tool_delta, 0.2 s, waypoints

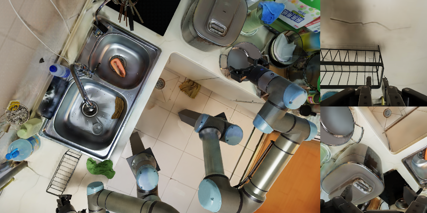R 510 917 114, -18 87 46, -90 4 -43, 87. L -317 1207 -568, -45 88 15, -39 -5 -92, 20. Camera 1552, 17 98 -7, 98 -17 0

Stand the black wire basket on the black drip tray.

L503518514508502503499
